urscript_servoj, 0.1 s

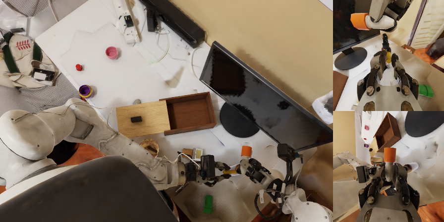R joints -15 -40 8 -82 30 -13 58, 440 -103 192, -2 80 -60, 45 -53 -72, 24. L joints 62 -72 -12 -87 55 34 14, 391 -95 121, 81 -58 -9, -58 -81 1, 13. Camera 200 -2 1041, 17 22 -96, 79 -61 0
servoj([-0.2676, -0.6991, 0.1381, -1.4328, 0.5228, -0.2263, 1.0061]) # right
rq_move(204) # right
servoj([1.0850, -1.2612, -0.2059, -1.5246, 0.9616, 0.5945, 0.2524]) # left
rq_move(228) # left

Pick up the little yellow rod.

servoj([-0.2732, -0.7057, 0.1346, -1.4237, 0.5185, -0.2310, 1.0015]) # right
rq_move(255) # right
servoj([1.0806, -1.2753, -0.2115, -1.5081, 0.9565, 0.5911, 0.2501]) # left
rq_move(255) # left
